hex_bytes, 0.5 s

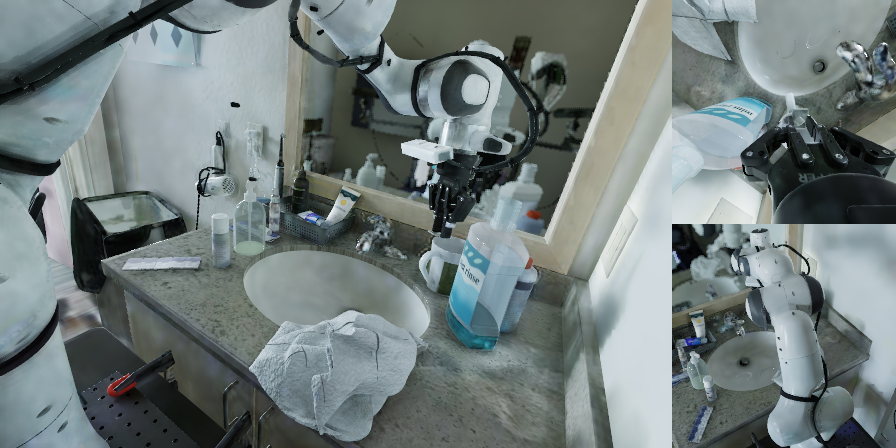R 256 255 636, -1 100 -8, -23 8 97, 28. Camera 403, 4 39 92, 99 -11 0

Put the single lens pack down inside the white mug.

730803816800800800FFE
